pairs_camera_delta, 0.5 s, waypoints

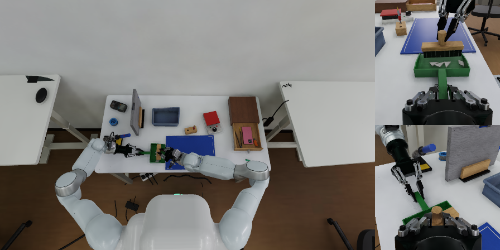R -189 170 1340, -73 -12 68, 47 -80 37, 21. L -305 189 1389, 82 22 53, 2 92 -40, 18. Camera 1375, 2 -40 -91

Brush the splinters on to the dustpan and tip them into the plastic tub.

R: position x=+90 y=+2 z=-21 rotation rx=+0.6 ry=+0.1 rz=+0.4 grip=-21 | L: position x=+0 y=-1 z=-1 rotation rx=+0.0 ry=+0.2 rz=-0.3 grip=-18
